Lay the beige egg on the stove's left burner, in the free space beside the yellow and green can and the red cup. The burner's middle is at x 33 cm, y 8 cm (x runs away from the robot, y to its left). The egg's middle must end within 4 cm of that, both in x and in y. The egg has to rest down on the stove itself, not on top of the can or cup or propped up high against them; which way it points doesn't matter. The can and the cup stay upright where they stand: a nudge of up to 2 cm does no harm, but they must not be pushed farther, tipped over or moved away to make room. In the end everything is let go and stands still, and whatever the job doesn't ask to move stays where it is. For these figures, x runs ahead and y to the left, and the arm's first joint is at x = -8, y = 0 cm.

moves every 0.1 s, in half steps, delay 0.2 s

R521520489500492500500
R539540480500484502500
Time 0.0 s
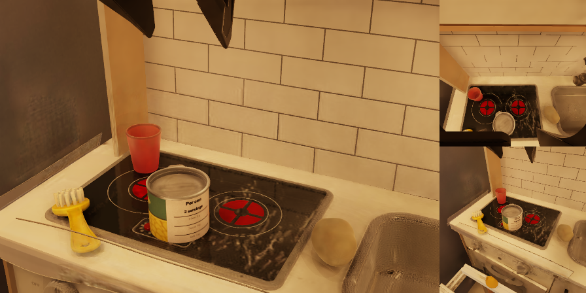C526 R490528372534569564589498455074

R550564469496476504500
R542588465490470507500
R538594470490464507500
R538594474490462507500
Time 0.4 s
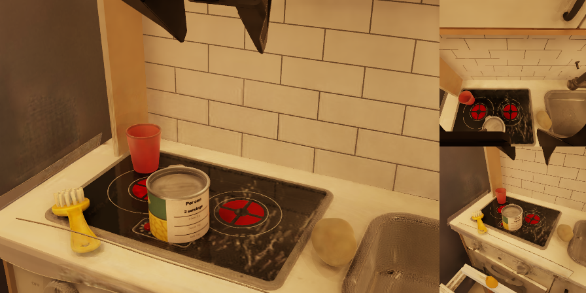C526 R498530369533566567590498457074

R523584483489468509500
R523586483491468509500
R531586480494468508500
R542592473494470508500
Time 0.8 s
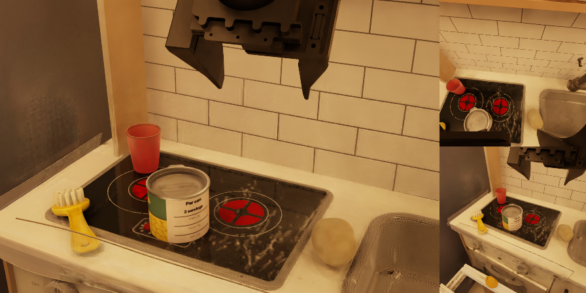C526 R507538365525567570595498468074

R542600473494470508500
R538598476496470508500
R531592480498472508500
R519580483498476508500
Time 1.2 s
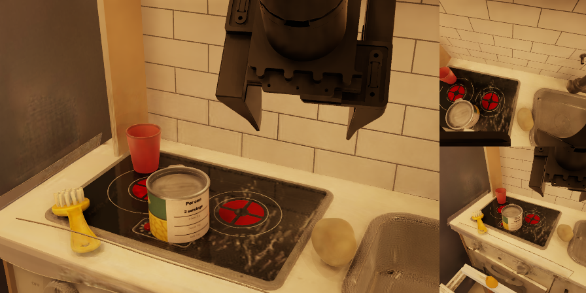C526 R517547361516568572598499480074

R511572491498480506500
R504568496498484506500
R502566498498486508500
R498568494495490510500
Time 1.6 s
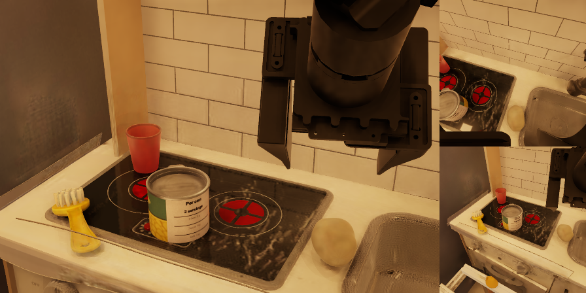C526 R522553360511567573599498487074

R498564492495492510500
R497560492495494510500
R495560492495494512500
R495562492495494512500
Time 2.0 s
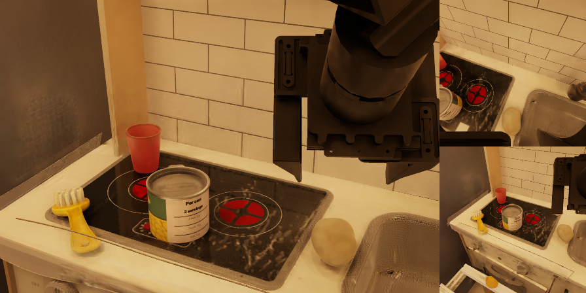C526 R524556361509566574600496492074

R495562490495494512500
R491556489495496512500
R487550489495498512500
R485546489495498512500
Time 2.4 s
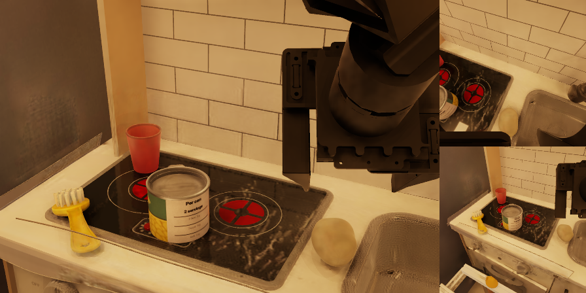C526 R526559361507566575600496494074

R485546489493498512500
R485546489493498514500
R485546489493498514500
R485540489495500512500
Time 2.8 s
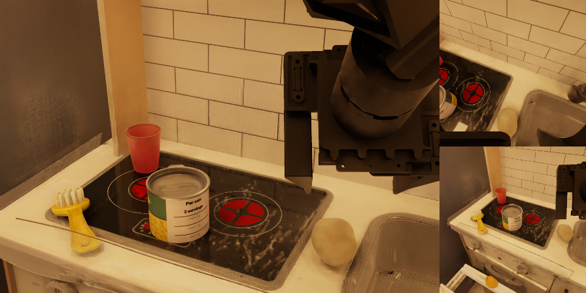C526 R526559361507566575600496494074

R489524491498500508500
R494508496
hold
hold
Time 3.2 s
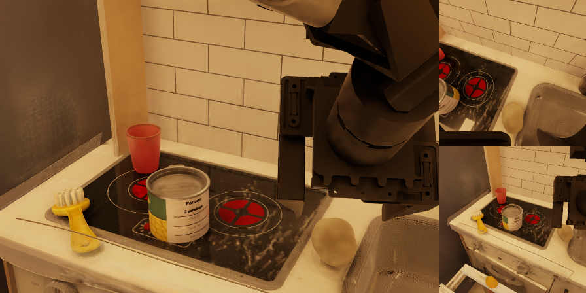C526 R524565360503568573600501495074

hold
R497514512492508500500
R495528524484516501500
R496542530478522503500
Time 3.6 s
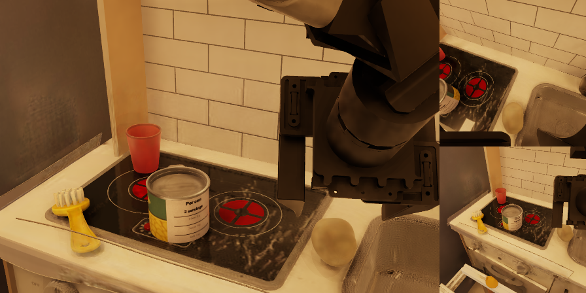C526 R524565360503568573600501495074

R496546532476522505500
R503542522476522503500
R507526512482520501500
R509516511488514497500
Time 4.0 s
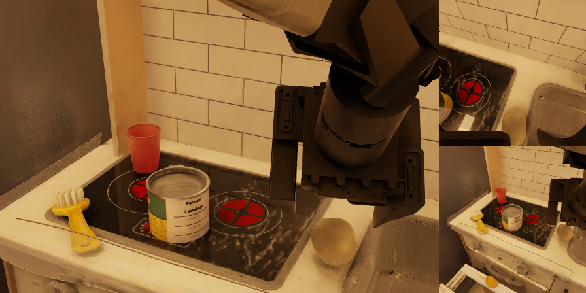C526 R523571364507574567599501489074

R511508511490510495500
R507510512492508498500
R507510514492506498500
R507508516492506498500
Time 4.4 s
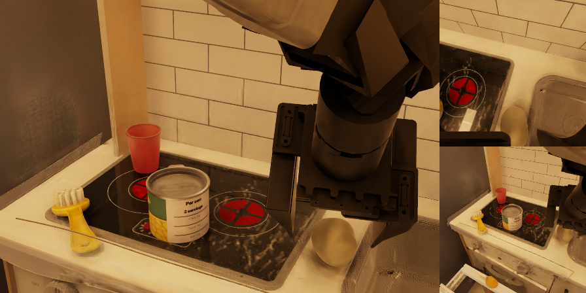C526 R523575364509579561598502483074

R509506519494506496500
R511502521494504496500
R511492519498504494495
R513486519500504492495
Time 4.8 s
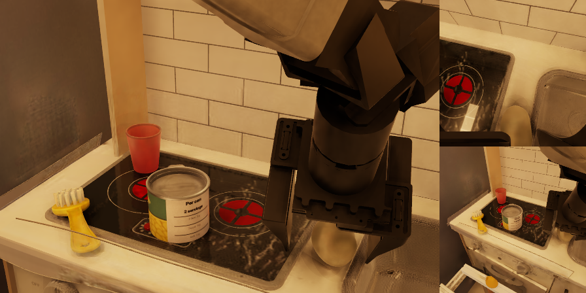C526 R523579364508582557598503481074

R513484519500502492492
R509484519500500494492
R509484519500500494495
R503486520502500496492
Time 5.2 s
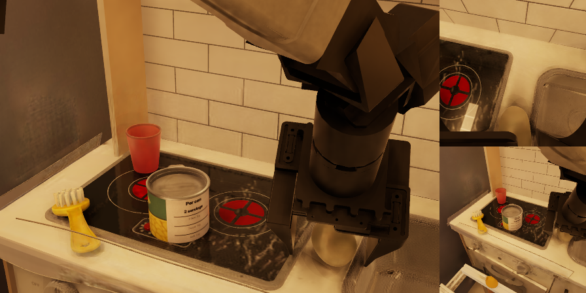C526 R524580364510583555598502480065

R501486520502500498495
R501488518504500498492
R495494514504498500492
R502498502502500500492
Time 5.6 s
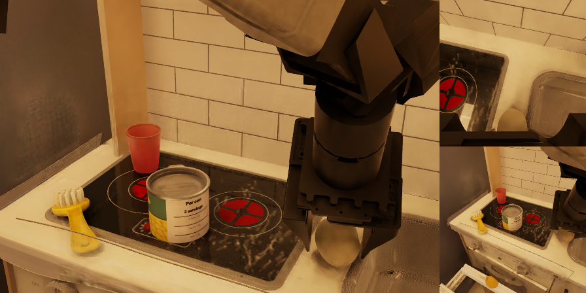C526 R524579365512583555598499479052

R506498496500502500492
R508498497500502498492
R508498497500502498492
R506500494500502498495
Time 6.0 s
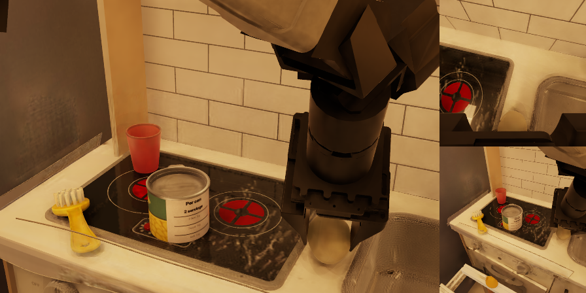C526 R523578367511582556598501480040

R504498496500500498495
R504498498500500500506
hold
hold
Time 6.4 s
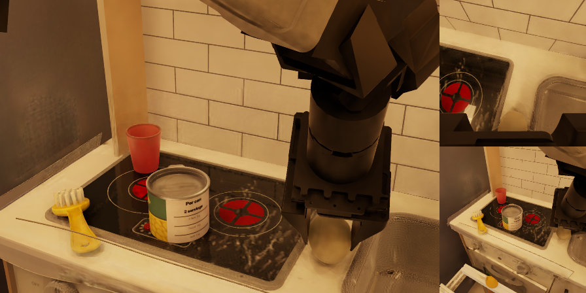C526 R524578367511582556598500480040

hold
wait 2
R498468492502500498500
R495434488506502494500
R483396487510500493500
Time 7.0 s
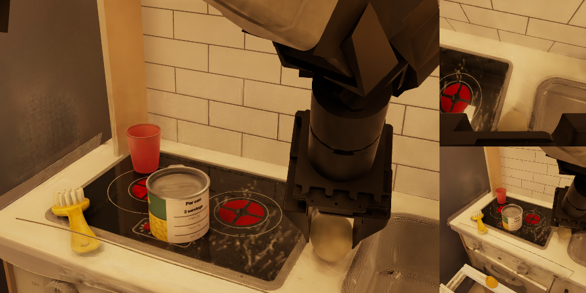C526 R524578367511582556598501480040

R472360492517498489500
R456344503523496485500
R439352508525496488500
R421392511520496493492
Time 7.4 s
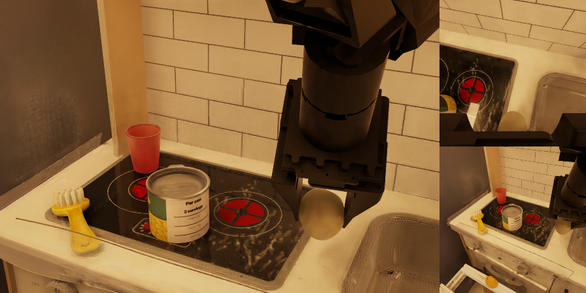C526 R520566364510582557598502480036

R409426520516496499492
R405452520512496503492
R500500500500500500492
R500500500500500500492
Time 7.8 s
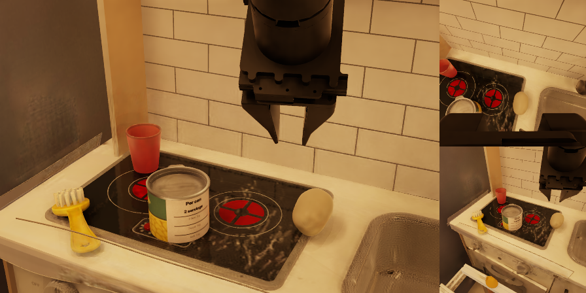C526 R509546367514573567598497483024

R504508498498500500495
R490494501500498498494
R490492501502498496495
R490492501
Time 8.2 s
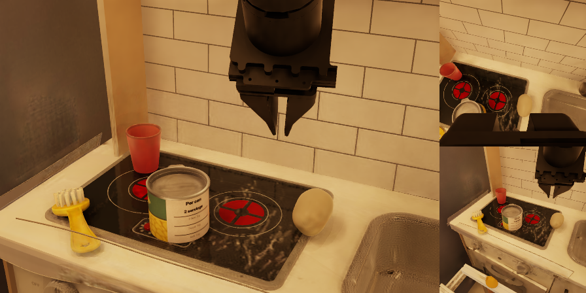C526 R510547367513574566598499482005

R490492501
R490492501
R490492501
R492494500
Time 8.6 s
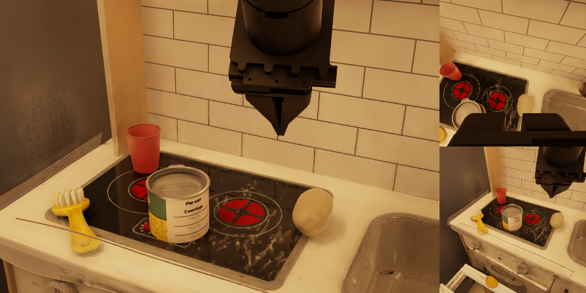C526 R510547367513574566598499482000

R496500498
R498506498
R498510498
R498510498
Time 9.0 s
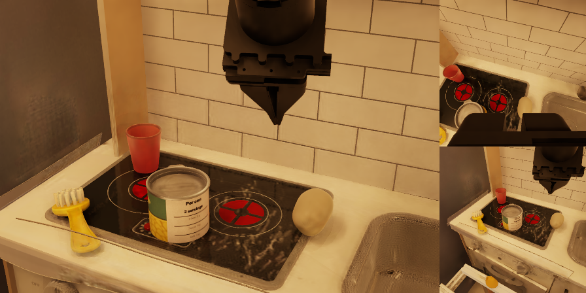C526 R509545367514572568598497483000

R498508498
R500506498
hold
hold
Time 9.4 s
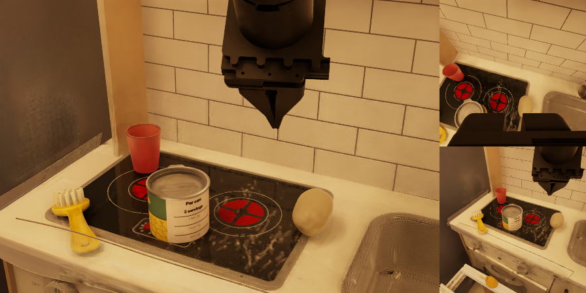C526 R509546367514573567598497483000

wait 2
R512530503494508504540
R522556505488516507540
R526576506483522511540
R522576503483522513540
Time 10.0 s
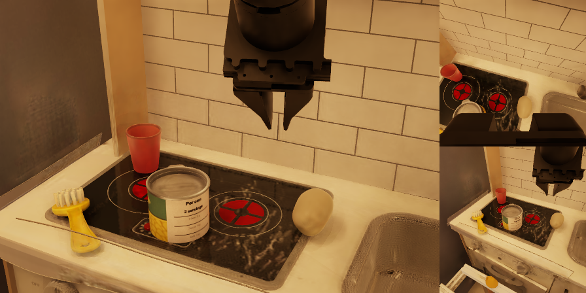C526 R510547367516573567598496481022

R520562505485518511525
R521544511492512507511
R521538515494508506500
R517532517494508504500
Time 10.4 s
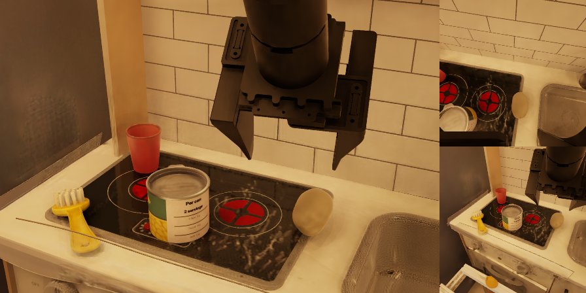C526 R514556368518578560596498473076

R515524515496506504500
R515518515496506502500
R517516515
R517514517
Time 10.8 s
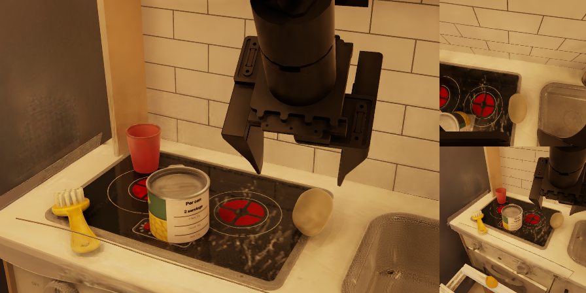C526 R516561370519580557595498470074

R517512519
R515506517
R513502515
R511496513
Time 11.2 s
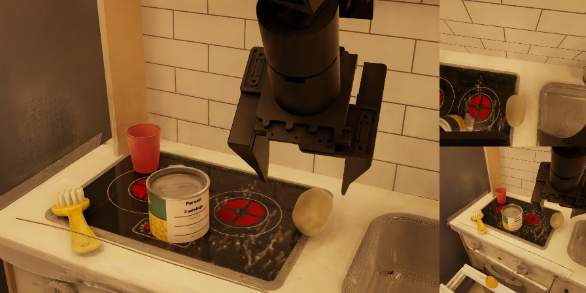C526 R517564371520580556595498469074

R511494513
R511494513
R511494513
R509494513
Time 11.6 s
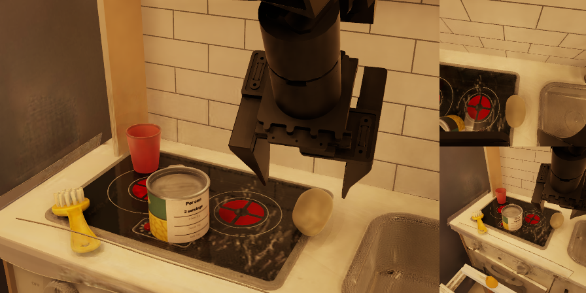C526 R517565371519581556595499469074

R507492508
R504494506
R502498502
hold
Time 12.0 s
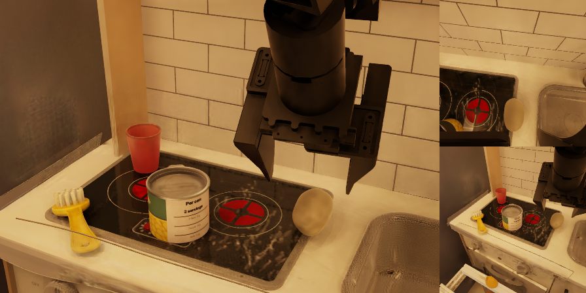C526 R519564372520580556595499468074

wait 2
R500528506498502504500
R501548510496502504500
R498564508494500508500
R492566500491500509500
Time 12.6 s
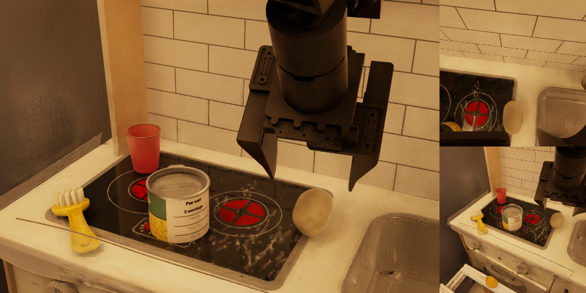C526 R520565374521580557595498468074

R489554491492500507500
R488548493494500506500
R488544495494500506500
R490544495494500506500
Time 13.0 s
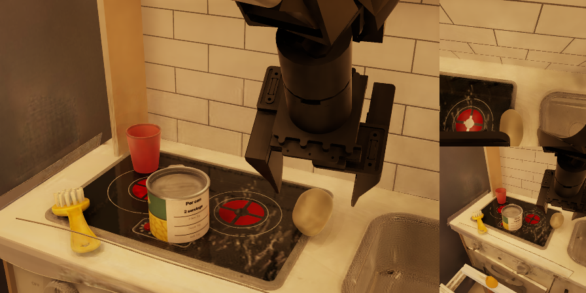C526 R521571377520580556595499468074

R490544493494502506500
R490540495496502506500
R490540493494502506500
R489542491494500506500
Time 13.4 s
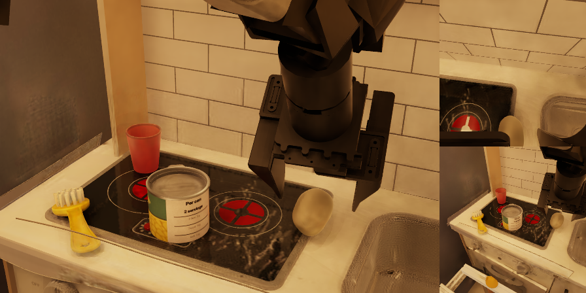C526 R522573379521580557595498468074

R489538491494500506500
R487532487494500506495
R485528485494500506495
R485526485494500506491
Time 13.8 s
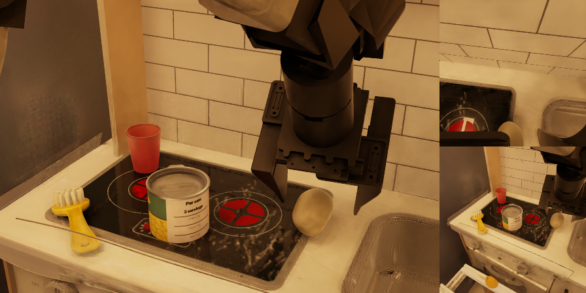C526 R523576380521580557595498468073

R485526485494500506491
R487522487494500506491
R491514491496500504491
R494508494498500502491
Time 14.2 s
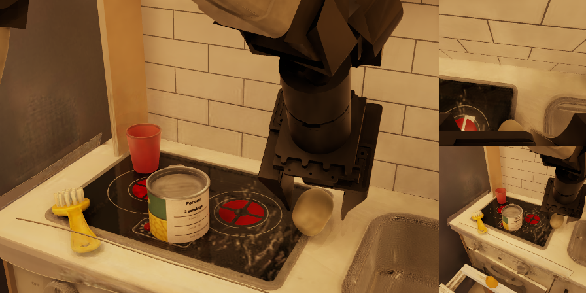C526 R522578379520581556595499468056

R496504496500500502491
R498502498500500500491
R500498500500500500491
R502496500500500500491
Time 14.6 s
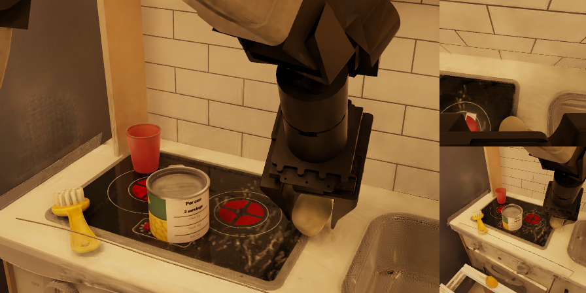C526 R521579378518582554595500468041

R502496500500500500495
R502496500500500498495
R502496500500500498495
R502496500500500500505
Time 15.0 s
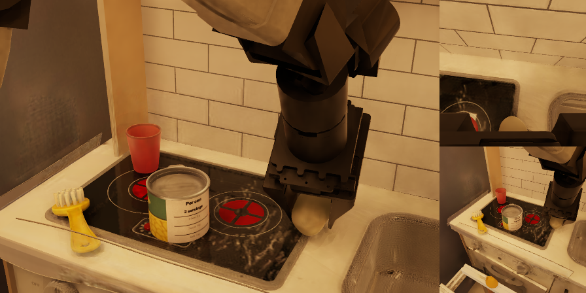C526 R521579378518582554595500468037

hold
R502496500
R502496500
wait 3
R502496502
R502498502
R504498502
R504496502
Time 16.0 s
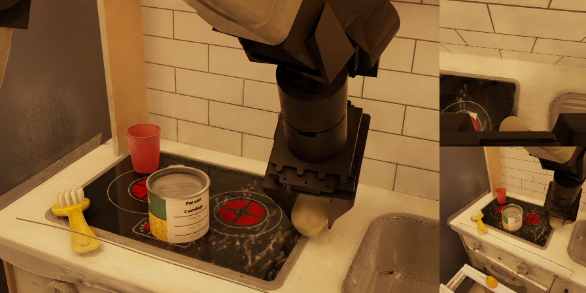C526 R521579378518582554595500468037

R504496502
R504496502
R504496502
R504496504
R504496504
R504498502
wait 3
